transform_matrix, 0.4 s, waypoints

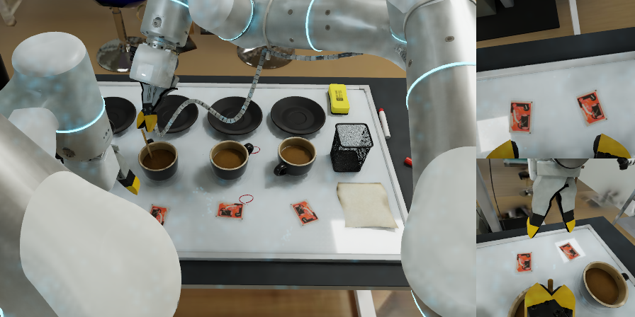R 706 230 165, -64 30 -71, 35 93 8, 4. L 578 282 111, 0 0 -100, 23 97 0, 67. Camera 68 42 831, 64 -3 -77, -3 -100 1
right matrix: -0.684 0.348 -0.641 0.706 0.196 0.934 0.299 0.230 0.703 0.079 -0.707 0.165; gripper: 0.004
left matrix: -0.973 0.230 0.000 0.578 0.230 0.973 0.001 0.282 0.000 0.001 -1.000 0.111; gripper: 0.067

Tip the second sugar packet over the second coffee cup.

right matrix: -0.598 0.352 -0.720 0.685 0.248 0.936 0.251 0.219 0.762 -0.028 -0.647 0.162; gripper: 0.000
left matrix: -0.973 0.229 0.001 0.578 0.229 0.973 0.001 0.282 -0.001 0.001 -1.000 0.111; gripper: 0.068
